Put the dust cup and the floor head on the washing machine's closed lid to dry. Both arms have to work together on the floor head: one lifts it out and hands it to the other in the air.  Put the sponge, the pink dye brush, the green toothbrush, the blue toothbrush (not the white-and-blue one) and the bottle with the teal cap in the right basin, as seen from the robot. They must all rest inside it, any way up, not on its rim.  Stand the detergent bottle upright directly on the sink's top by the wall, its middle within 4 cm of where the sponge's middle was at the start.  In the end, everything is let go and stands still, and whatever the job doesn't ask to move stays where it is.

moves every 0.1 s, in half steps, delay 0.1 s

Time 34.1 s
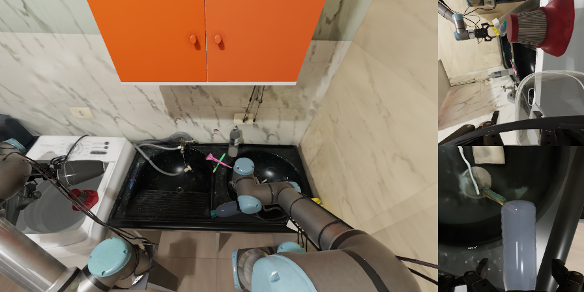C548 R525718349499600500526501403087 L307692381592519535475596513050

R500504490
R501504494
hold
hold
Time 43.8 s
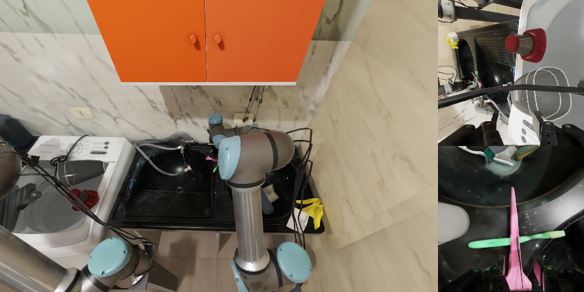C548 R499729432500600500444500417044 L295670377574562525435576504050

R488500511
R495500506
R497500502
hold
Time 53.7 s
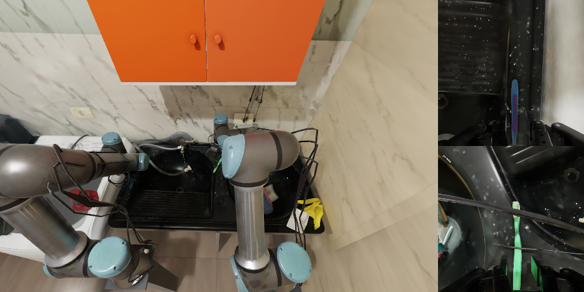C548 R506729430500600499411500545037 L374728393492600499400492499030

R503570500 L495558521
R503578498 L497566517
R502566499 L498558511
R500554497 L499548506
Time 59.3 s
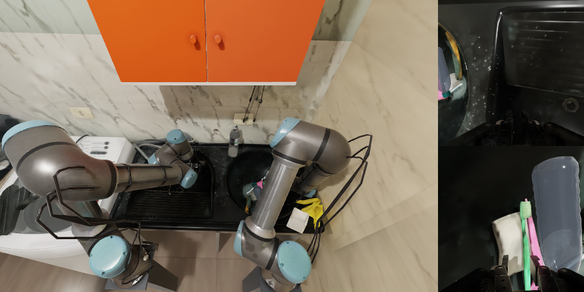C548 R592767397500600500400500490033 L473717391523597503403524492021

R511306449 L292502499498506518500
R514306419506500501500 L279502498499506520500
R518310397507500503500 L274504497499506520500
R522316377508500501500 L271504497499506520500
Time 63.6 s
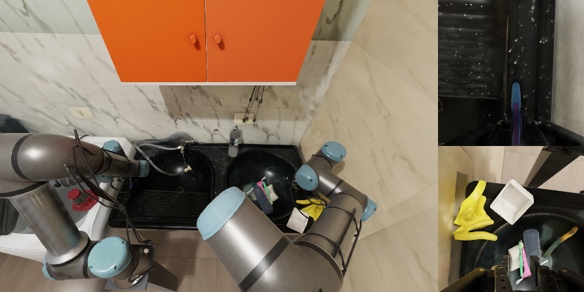C548 R600695355499600509400499490033 L373741392497600501400497500012

L502484499
L503468498
L509444499
L513422501
L518414502
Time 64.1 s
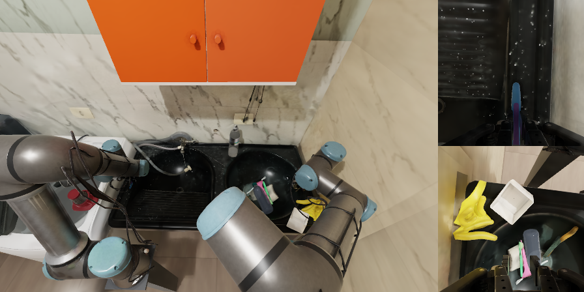C548 R600695355499600509400499490033 L374738392497600500400497500012

L521412502
L517432503
L512454504
L507472503
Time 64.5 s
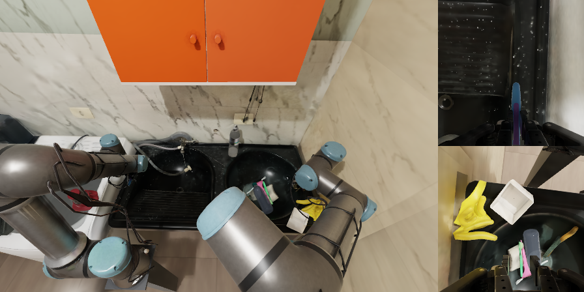C548 R600695355499600509400499490033 L376729392497600500400497500012

L504484502
L502490503
L502494503
L502496503
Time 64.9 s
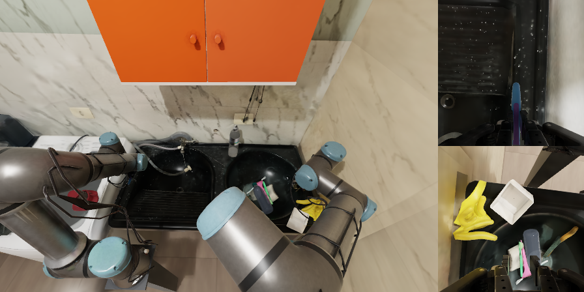C548 R600695355499600509400499490033 L376727392497600500400497500012

L501496502
hold
hold
hold
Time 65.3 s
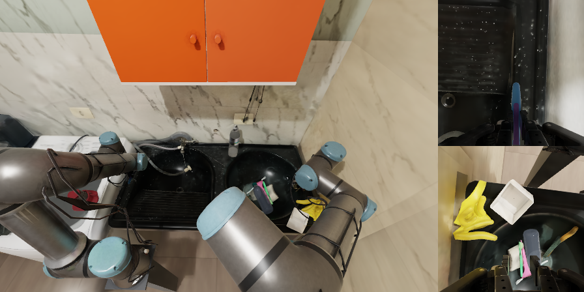C548 R600695355499600509400499490033 L377726392497600501400497500012

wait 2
L528496498
L558490496
L607482493
L646476488
L677472488499498496490
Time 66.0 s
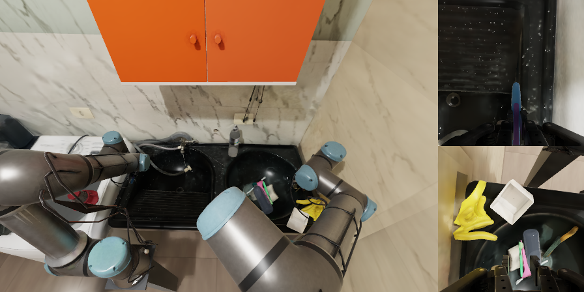C548 R600695355499600509400499490033 L383725392497600501400497500012

L699470488500498493490
L712474489500496490490
L717476490499496488490
L721482492499494484490
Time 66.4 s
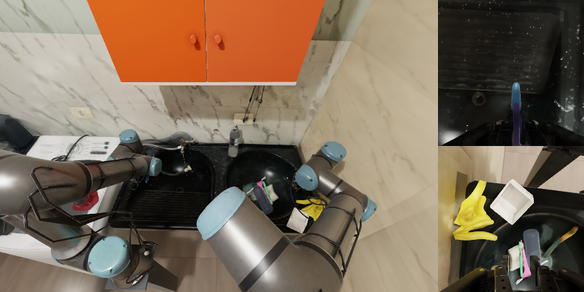C548 R600695355499600509400499490033 L409721391500600501400500499012

L724486492499494481490
L726490496500492478490
L727492497500492476490
L726496498501492473490
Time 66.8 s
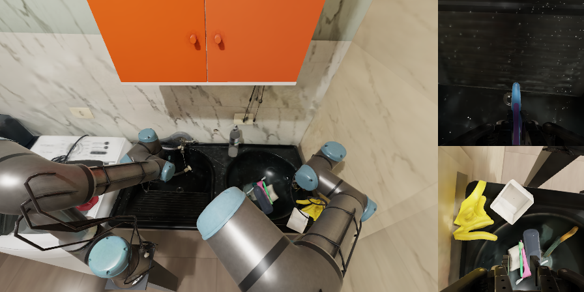C548 R600695355499600509400499490033 L433719391506600501400507497012

L727496500501492473490
L727500500500492476490
L726502503500494476490
L728504504500494478490
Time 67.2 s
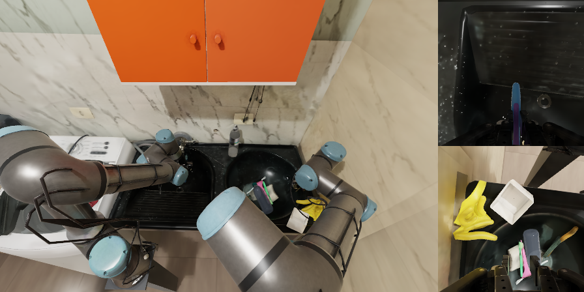C548 R600695355499600509400499490033 L460719391517598502402517494012

L727508507501496480490
L725510508500496483490
L727514510501498484490
L726518513500498486490
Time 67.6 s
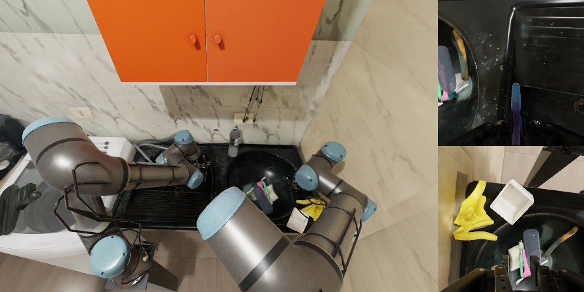C548 R600695355499600509400499490033 L487719392526597503404526492012

L726520513501500487490
L724526514501500487490
L723532512500500490490
L722542511500500490490
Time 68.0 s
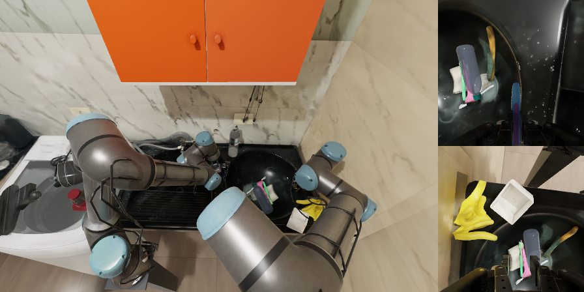C548 R600695355499600509400499490033 L514721394531595503405531491012

L719552510500500490490
L715568508500500493490
L710582504500500493490
L702598503
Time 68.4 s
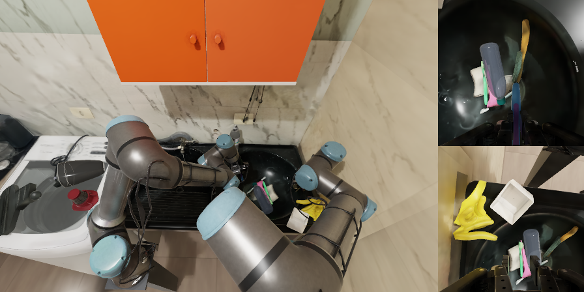C548 R600695355499600509400499490033 L541727395535594503407535491012

L694612498
L685628495
L678640493
L667646491
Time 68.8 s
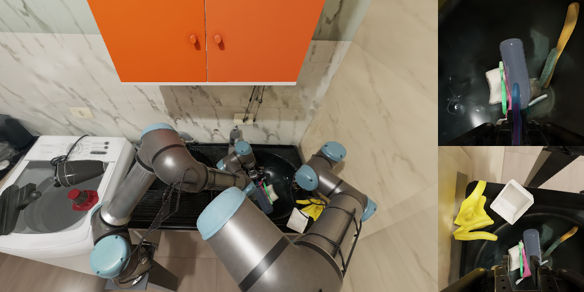C548 R600695355499600509400499490033 L564739396537593503407537491012

L661648490
L638638491
L616628492
L580616493
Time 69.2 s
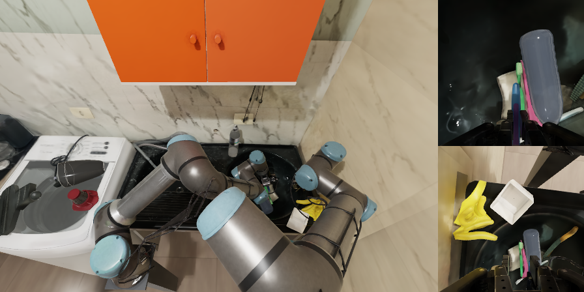C548 R600695355499600509400499490033 L584756395537593503408537491012

L554606494
L531578495500500500522
L516552499502500499522
L507532500502500499522
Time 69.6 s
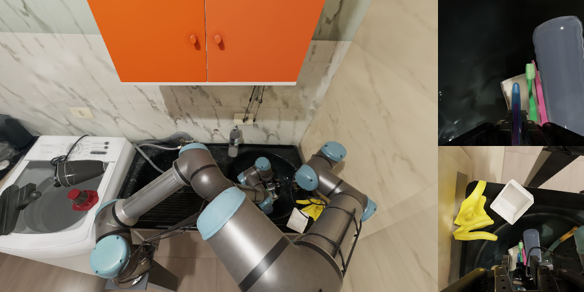C548 R600695355499600509400499490033 L592768394537593503407537491012

L503518500500500500522
L500512500500500500513
L500508500
L499506498
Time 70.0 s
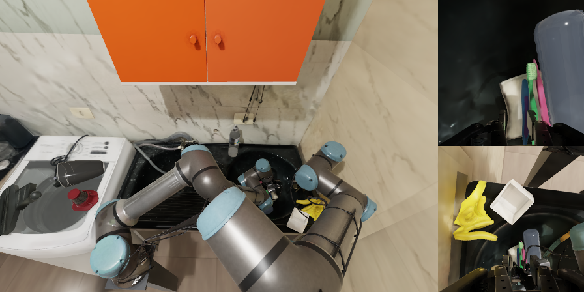C548 R600695355499600509400499490033 L593770394537593503408537492034

hold
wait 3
L490476500
L480452499
L460412499
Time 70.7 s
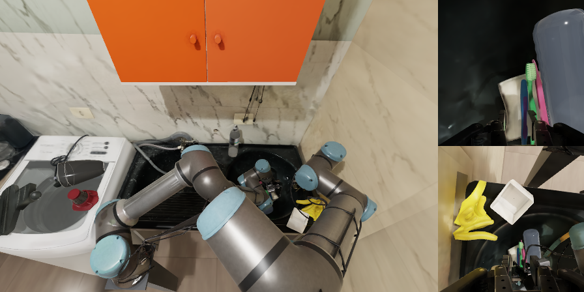C548 R600695355499600509400499490033 L592771394537593503408537491034

L445380502
L423358505
L410344507
L395340510
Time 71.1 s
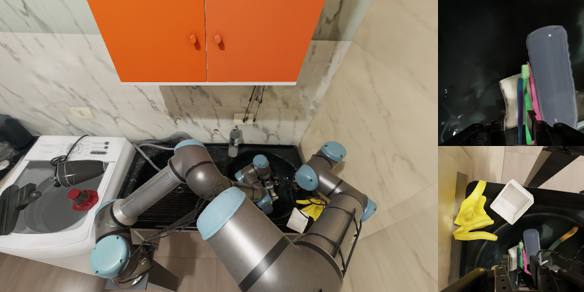C548 R600695355499600509400499490033 L586759394537593503408537492034

L388338510
L389346512
L392354512
L406376512
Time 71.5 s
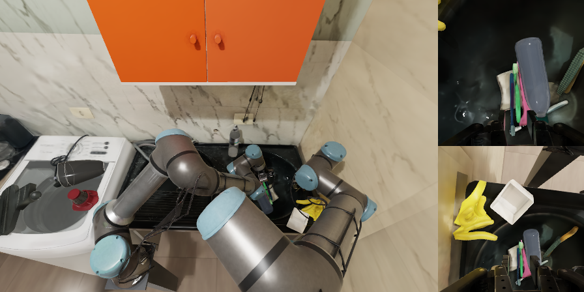C548 R600695355499600509400499490033 L574740395537593503408537492034

L419394510
L444426507
L465452505
L480472502
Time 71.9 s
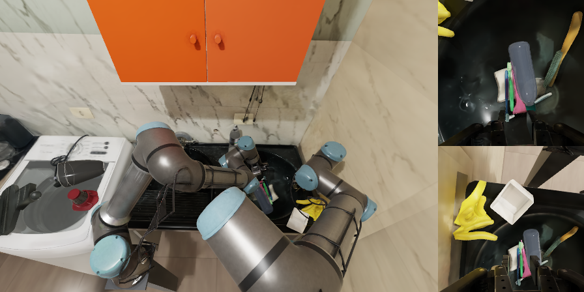C548 R600695355499600509400499490033 L563727396537593503408537492034

L490484502
L496490501
hold
hold
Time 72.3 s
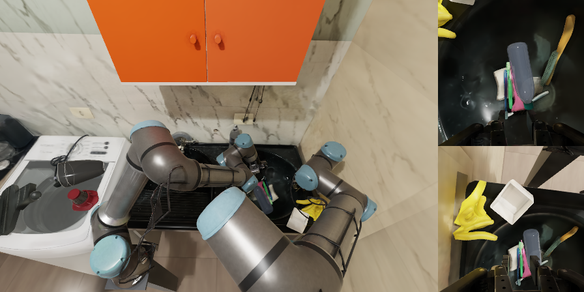C548 R600695355499600509400499490033 L562724396537593503408537492034

L503504500
L503506500
L503504500
L503504500
L503504500
L503504500
hold
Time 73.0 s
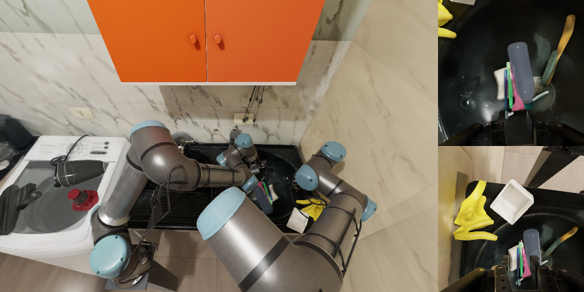C548 R600695355499600509400499490033 L562724396537593503408537492034

hold
hold
hold
hold
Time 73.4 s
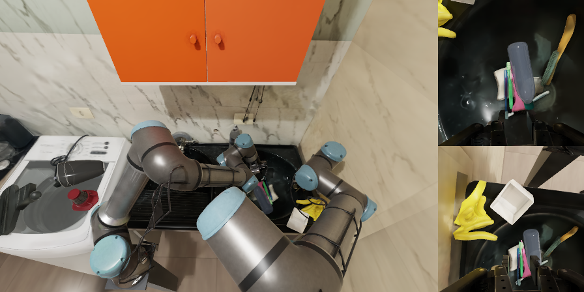C548 R600695355499600509400499490033 L562725396537593503408537492034

hold
hold
hold
hold
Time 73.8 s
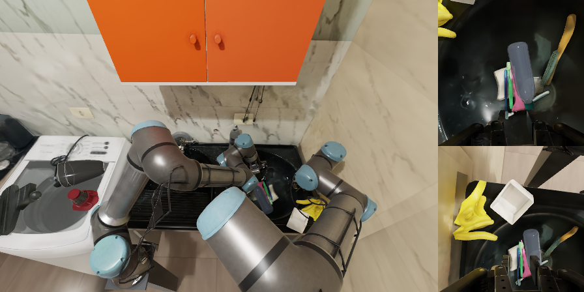C548 R600695355499600509400499490033 L562725396537593503408537492034

hold
hold
hold
hold
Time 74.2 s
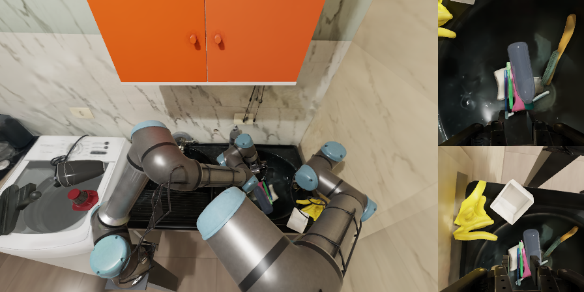C548 R600695355499600509400499490033 L562725396537593503408537492034

hold
hold
hold
hold
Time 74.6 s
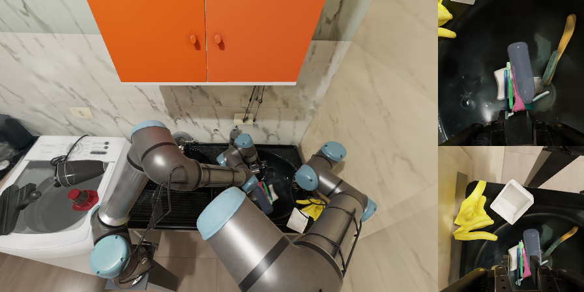C548 R600695355499600509400499490033 L562725396537593503408537492034

done
